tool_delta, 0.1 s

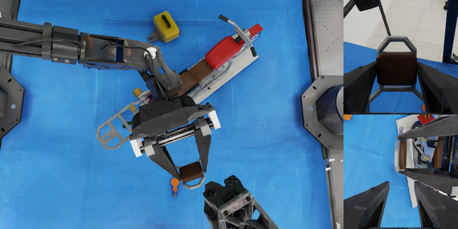R 78 399 -50, -30 84 46, -38 -55 75, 26. L 50 460 -9, 36 36 -86, -93 16 -32, 41. Camera 675, 4 98 19, 100 -4 0

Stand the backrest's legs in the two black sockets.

R500500499500500500501 L517489502503504500459
